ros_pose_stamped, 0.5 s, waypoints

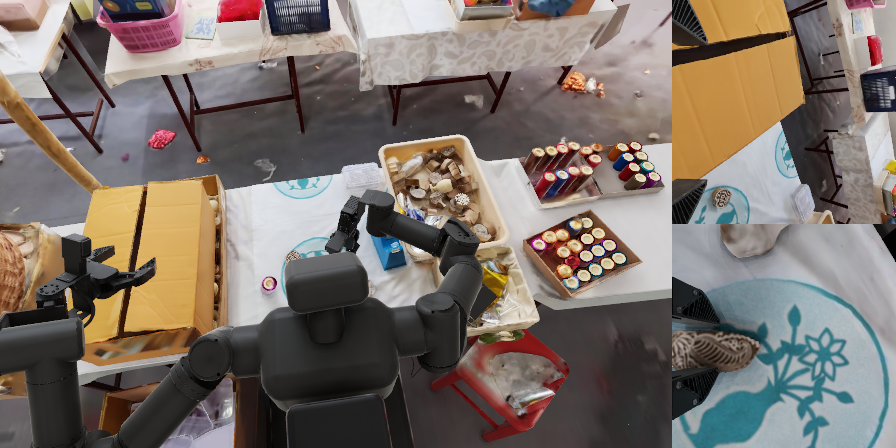R 374 -55 20, -26 17 -95, 54 84 0, 40. L 270 439 424, 75 -29 -59, -38 -93 -2, 108. Camera -193 -15 1288, 49 -3 -87, -10 -99 -2
right_pose: {position: {x: 0.3739, y: -0.0546, z: 0.0196}, orientation: {x: -0.276, y: -0.949, z: -0.044, w: 0.149}}
right_gripper: {position: 0.0397}
left_pose: {position: {x: 0.2700, y: 0.4389, z: 0.4237}, orientation: {x: 0.875, y: -0.176, z: 0.444, w: 0.079}}
left_gripper: {position: 0.1080}

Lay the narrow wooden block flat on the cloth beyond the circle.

right_pose: {position: {x: 0.4004, y: -0.0430, z: 0.0641}, orientation: {x: -0.276, y: -0.948, z: -0.044, w: 0.149}}
right_gripper: {position: 0.0000}
